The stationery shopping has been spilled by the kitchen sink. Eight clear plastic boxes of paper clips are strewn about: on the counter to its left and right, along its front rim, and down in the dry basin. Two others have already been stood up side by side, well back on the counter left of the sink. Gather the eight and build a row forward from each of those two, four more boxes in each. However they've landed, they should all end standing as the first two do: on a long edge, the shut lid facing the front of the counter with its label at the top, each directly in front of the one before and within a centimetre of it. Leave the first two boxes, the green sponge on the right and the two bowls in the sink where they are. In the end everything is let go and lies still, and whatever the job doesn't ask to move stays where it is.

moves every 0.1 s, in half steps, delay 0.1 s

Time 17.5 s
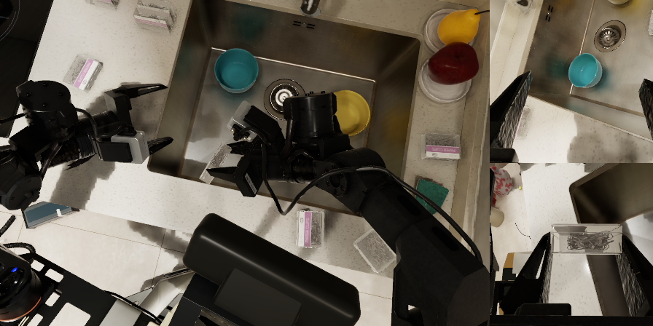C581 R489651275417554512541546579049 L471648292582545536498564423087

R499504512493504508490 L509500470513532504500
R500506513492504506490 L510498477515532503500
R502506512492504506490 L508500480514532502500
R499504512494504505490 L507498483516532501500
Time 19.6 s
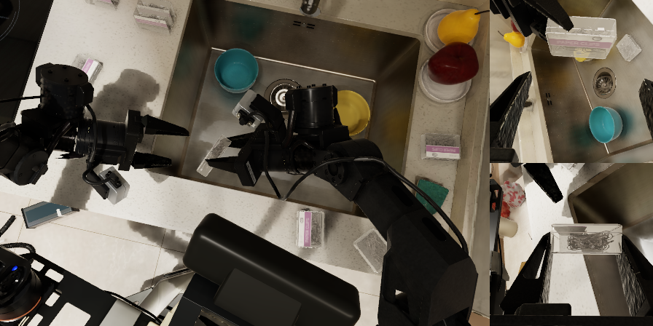C581 R489651278414550511541553574049 L475649279591542495460583461087

hold
L519504497501500502500
L539510493504502503500
L548512489
L541512488
L532512488
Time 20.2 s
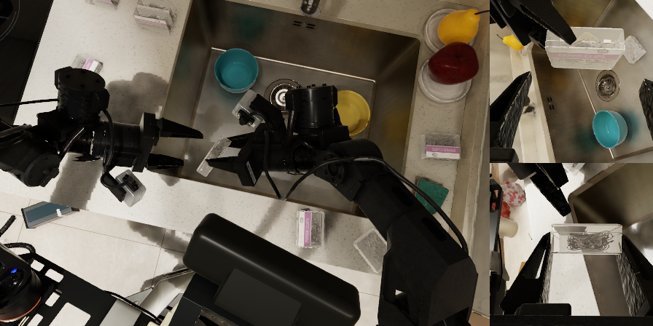C581 R489651278414550511541553574049 L482651278590543495459584464087

L524510490501500502500
L520508492
L517506494
L517506494
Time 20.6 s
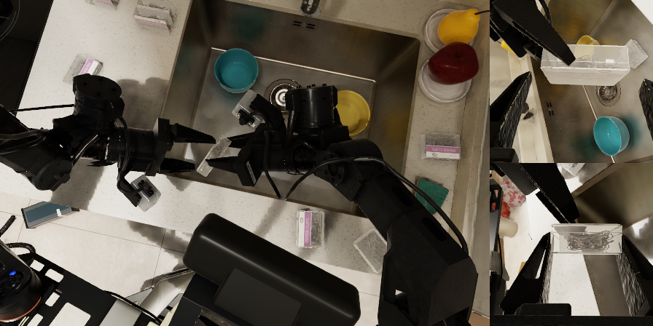C581 R489651278414550511541553574049 L485652277590543496458584464087

L515506494
L512504496
L510504497
L514504497
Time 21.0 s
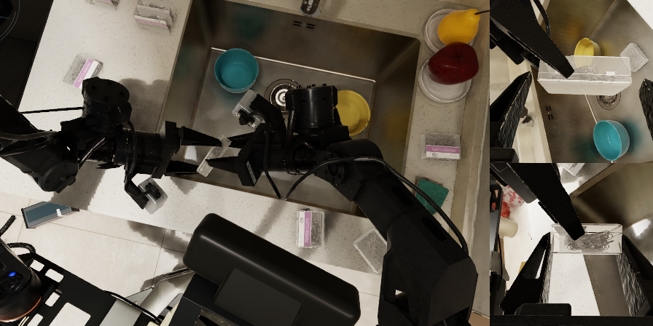C581 R489651278414550511541553574049 L488653276590543495458583464087

L510504497497500499467
L505502497497500499467
L502500499498500501480
L500500500498500501489
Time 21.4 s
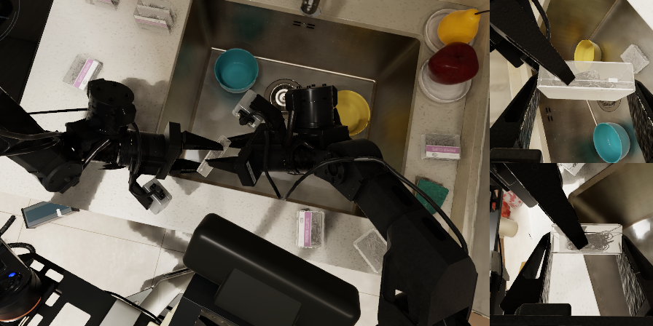C581 R489651278414550511541553574049 L489654276590543495458583464067

L503498501500500500489
L502500499500500500489
L502498499
hold
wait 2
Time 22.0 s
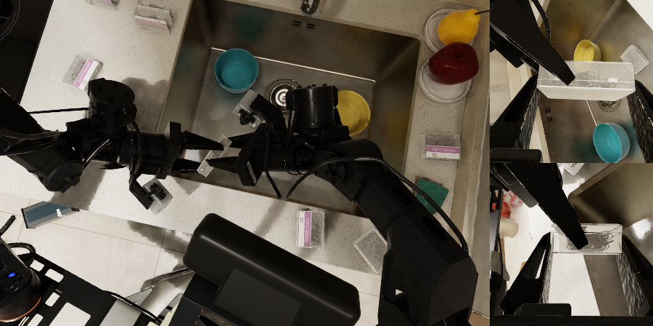C581 R489651278414550511541554574049 L489654276590543495458583464067

R500500500500500500528
R500500500500500500528
R502500499500500500518
R504498498
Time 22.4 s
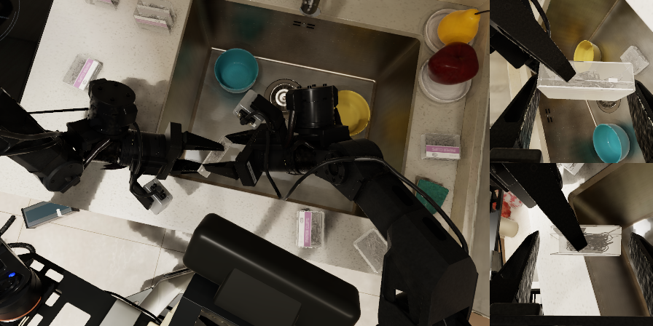C581 R489651278414550511541554574074 L489654276590543495458583464067

R517490498
R528482497
R546474497 L492500511495490498490
R554470495 L483500520487480497490
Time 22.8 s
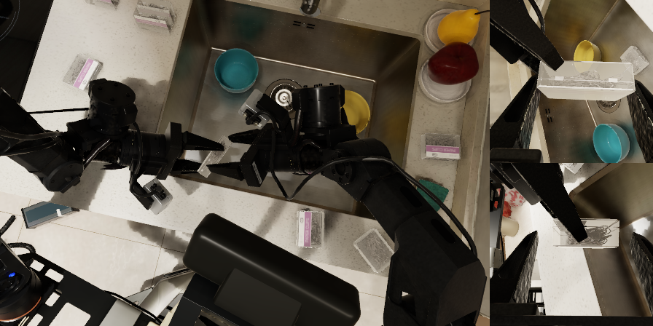C581 R492649278414550511540554574074 L489653276590542495459583462067

R551478490499502494500 L469504532483472498490
R543488487498504488500 L458506542481468498490
R544494480498504483500 L451506550483468498490
R548496475498502483500 L448504552483468498490
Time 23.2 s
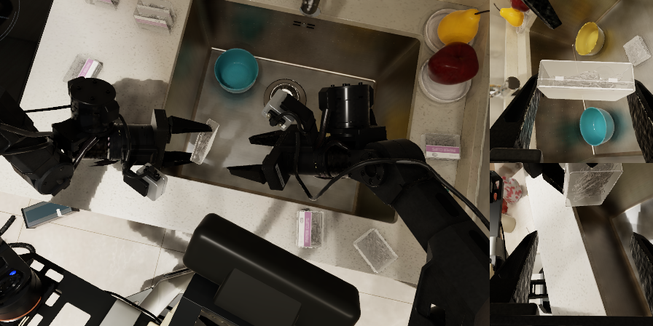C581 R502646275418556512545551573074 L483652285591540510473578443067

R553496472496502484500 L446506553481468498490
R553496472495502487500 L446504553482468496490
R552500471495502487500 L446504553482466496490
R551502469497502486500 L446508553481466498490
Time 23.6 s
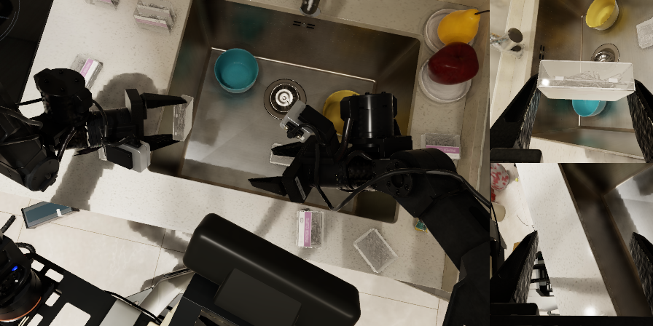C581 R511646270424564511551548571074 L473652296588539526490569428067

R551502467497502486500 L449508553480468497490
R551502467497502486500 L448504556482468496490
R551502467497502486500 L448504556484466495490
R549504468495502487500 L449504558486466494490
